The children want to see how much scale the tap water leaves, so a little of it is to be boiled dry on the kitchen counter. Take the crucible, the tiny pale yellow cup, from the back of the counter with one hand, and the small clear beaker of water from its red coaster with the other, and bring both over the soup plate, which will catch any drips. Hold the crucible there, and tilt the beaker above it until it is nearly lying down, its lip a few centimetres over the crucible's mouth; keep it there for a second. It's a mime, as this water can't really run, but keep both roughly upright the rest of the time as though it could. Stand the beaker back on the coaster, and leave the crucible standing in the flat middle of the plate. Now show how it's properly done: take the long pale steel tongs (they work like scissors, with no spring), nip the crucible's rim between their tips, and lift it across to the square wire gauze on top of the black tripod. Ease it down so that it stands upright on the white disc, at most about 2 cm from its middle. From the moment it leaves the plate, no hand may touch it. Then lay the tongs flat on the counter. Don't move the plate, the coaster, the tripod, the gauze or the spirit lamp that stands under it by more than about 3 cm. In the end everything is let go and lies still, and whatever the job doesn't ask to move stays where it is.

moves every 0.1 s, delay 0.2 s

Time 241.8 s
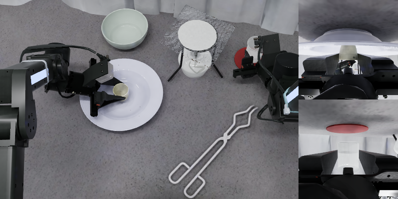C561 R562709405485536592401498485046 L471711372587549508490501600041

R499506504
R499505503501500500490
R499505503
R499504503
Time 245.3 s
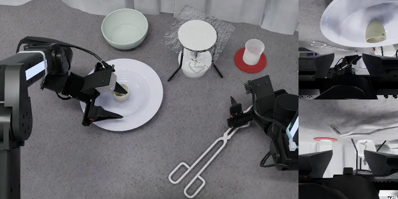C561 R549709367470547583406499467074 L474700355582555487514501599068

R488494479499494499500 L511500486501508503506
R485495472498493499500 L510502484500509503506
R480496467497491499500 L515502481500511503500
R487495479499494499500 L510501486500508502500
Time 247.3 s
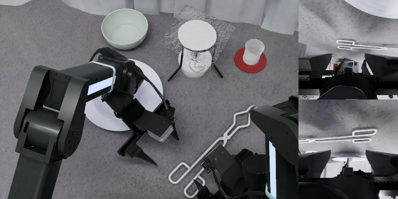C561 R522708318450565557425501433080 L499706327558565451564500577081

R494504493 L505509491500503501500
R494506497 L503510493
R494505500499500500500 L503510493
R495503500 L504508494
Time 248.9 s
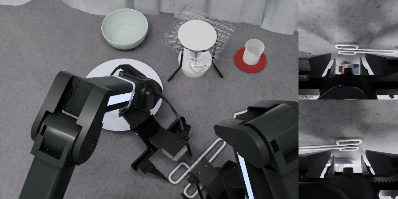C561 R515714313448567554428500430080 L505714320554566448569500572082

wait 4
R500505499 L500504499
R501509498500499500500 L501508499
R501509497 L501508500
R500507498 L501507501501500500495
R500508499 L501507502501500500495
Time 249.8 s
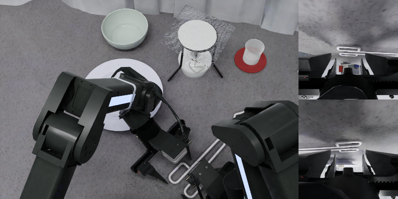C561 R515716313448567553428500430080 L505715319554566448569501572082

R500507499 L501506502
R500507499500499499496 L501506502
R500508499 L501506502
R501507498 L501505502
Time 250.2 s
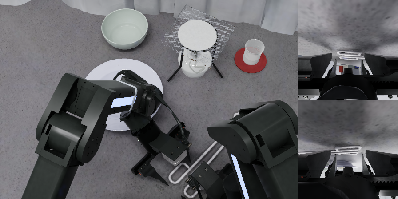C561 R515719313448567554428500430079 L505718319553566447569501572078

R501504498500499500460 L501503502501500499460
R500502499500499500460 L501502502501500500460
R501502499500500499460 L500502501501500500460
R500502499500499499460 L500502502501500500460
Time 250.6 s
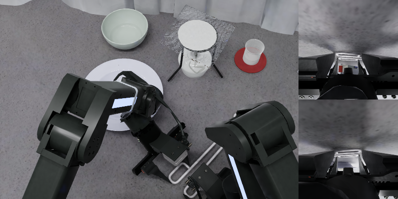C561 R515720313448566553429500430061 L505719319554566448569501572062

R501502499500499499460 L500502502501501500460
R501502499500499499460 L500502502501500500460
L499502501
R500501499 L500502501
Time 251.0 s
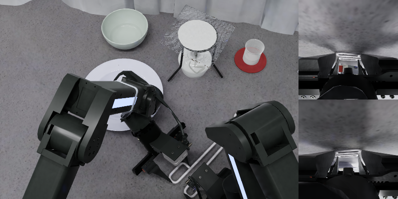C561 R515720313448566554428500430060 L505719319554566447569501572059

L499502502
R500502499 L499502502
R500502499 L499502501
R500501499 L499502501
L499502501
R500501499 L499502501
R498490498499497500490 L496490499501498501490
R496479498499495500490 L494479498500496501490
R490472498499490502490 L488472496499491501490
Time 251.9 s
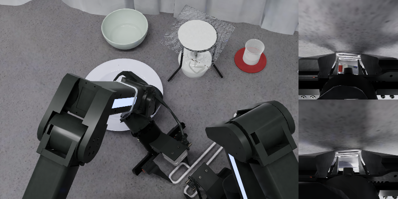C561 R515720312448568552430501429060 L505719319555566448568500573060

R486471501500487503490 L484470496498487501490
R482471498499483503490 L479470493497484501490
R480471497498482503490 L476470492496483500490
R477468497498481503490 L473467491496482500490
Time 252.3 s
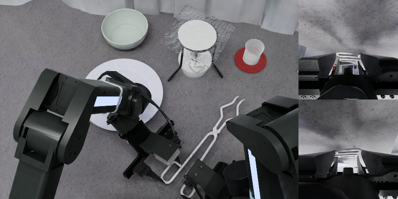C561 R511711311440568542441498419060 L499711317558568455560503580059

R476467496497481503490 L472466490495482500490
R475469497497482503490 L473467491495482500490
R475471497496482502490 L473470491495482499490
R476476498496481502490 L474475491495482499490
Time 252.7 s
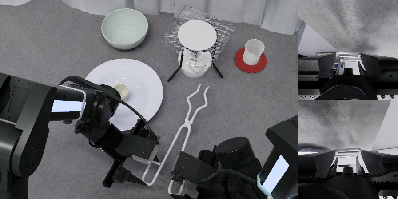C561 R503701309430568522464494407060 L488700313565568466540507591059

R479481498496483502490 L477479492495483499490
R486487498497488502490 L486485495496488498490
R487490499497490501490 L488488496497490498490
R486491500498490501490 L488489497497489498490
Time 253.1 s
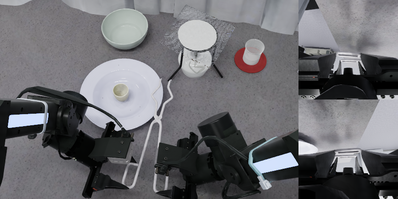C561 R494693308427568502487489401060 L478692309570567477521511597059

R487492500498491502490 L489489497498490498490
R490493500498493502490 L492490498498492498490
R493494500498496502490 L496491500498494498490
R493497501498497501490 L497494501498495498490
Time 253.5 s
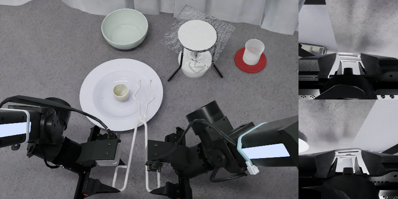C561 R490691308427568490501487401060 L473690306573567484509514599059

R492499501498496501490 L496496500498494498490
R492500501499496501490 L495497500498494498490
R493501500499496501490 L496498500499494498490
R493501501499496501490 L496497500499494497490
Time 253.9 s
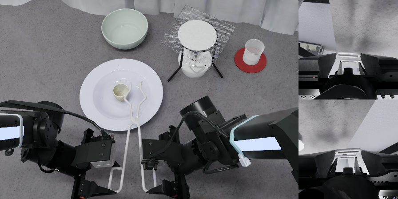C561 R488692308428567485506485401060 L471691306573567486504515599059

R495499501 L498496501499496498490
R497497501 L501494503499497498490
R497497501 L501493503499498498490
R497497501 L501493503499498498490
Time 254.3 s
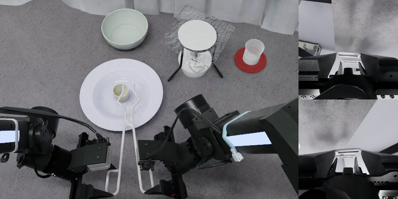C561 R487693308428567482510485402060 L470692305574567488501516599059

R497496501 L501493503500498497490
R498497501 L502494502499498497490
R498497501 L502494502499498497490
R498498500 L502494502499498497490
R499498500 L503495501
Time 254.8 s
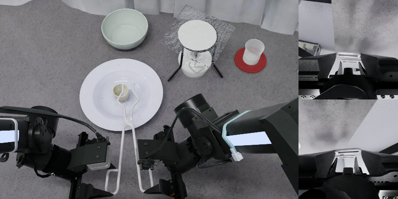C561 R486693308428567482510485402060 L469691305574567489501516599059

L503497501
L502497501
L502498501
L502498501
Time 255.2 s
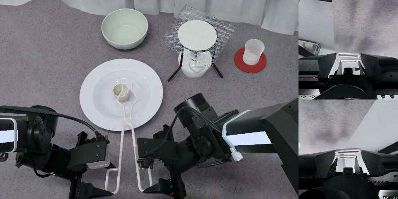C561 R486692308427566482509484402060 L470691305574566489500517599059

L502498501
L501499500
L501499500
R500508500 L501506501
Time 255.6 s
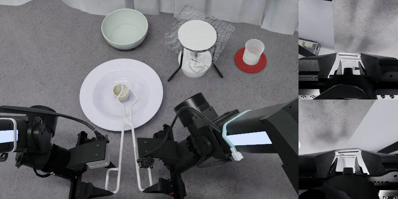C561 R486692309427566482509484402060 L470690305575565489499517599059

R500515500499500500490 L501513501
R499518500 L501517501500500501490
R500517500 L501515501
R499514499 L501512501
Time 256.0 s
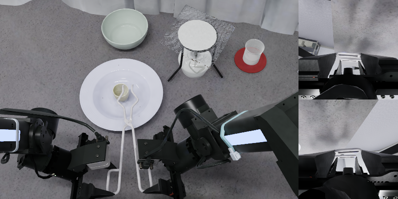C561 R486696309427566482509484402060 L470694306575565489499518598059

R499512499 L501510500501500501490
R498507498500501500490 L502506499501499501490
R497504497500503500490 L504503499501498501490
R495503497500504500490 L504502499501497501490
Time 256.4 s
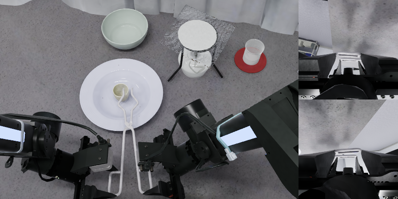C561 R486699309427566483509484402060 L470698306575565490497518598059

R495502499500504499490 L504501500501497501490
R495501500500504499490 L504500501501497501490
R496501499500504499490 L505500501501498501490
R496501499500504499490 L505500501501498502490
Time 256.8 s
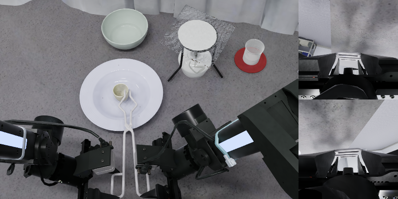C561 R484700308426566485505483401060 L472698305576565494493518598059

R496501500500504499490 L504500501501498502490
R495500500501504499490 L504499501501498502490
R494498500500504499490 L505498502501497501490
R494497502500504499490 L504497504501497500490
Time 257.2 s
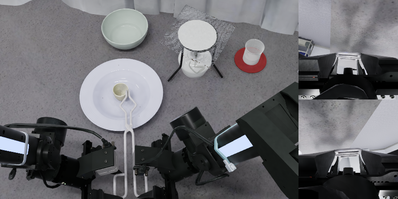C561 R483700307426566488502484401060 L473698304574567495490518598059

R495497503499504500490 L504497505
R495497503499503501490 L504497504
R495497503499502502490 L504497504
R495497503 L504497504
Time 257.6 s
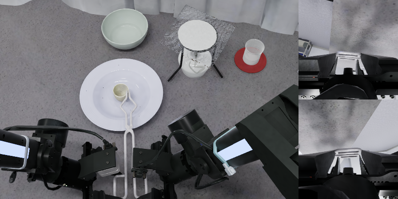C561 R483700307427568489500485401060 L473698304574568496488519597059

R495496503 L504497504
R495496503 L504497504
R495497502 L504497504
R495494502 L504495504
R495491503 L504492504
R495485502 L504485503
R495480502 L504480503
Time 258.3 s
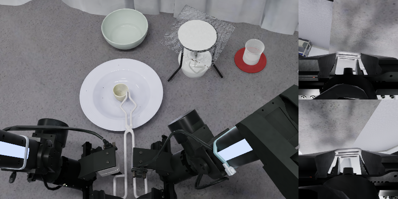C561 R483699307427568489500485401060 L473697304574568497487518597059

R495477502499503501490 L504478503
R496476501498502501490 L504477503
R495484502498502501490 L504485503
R495492501498502501490 L504493503
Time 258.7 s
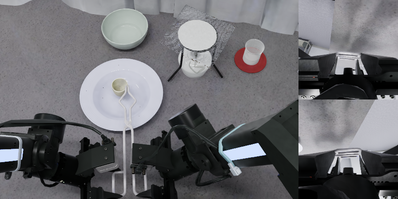C561 R483693307427568490500485401060 L473691304573568497487518598059

R495496502498502501490 L504497503
R495496502499502502490 L504497503
R495496502499502502490 L504496504
R495496502499502502490 L504497504
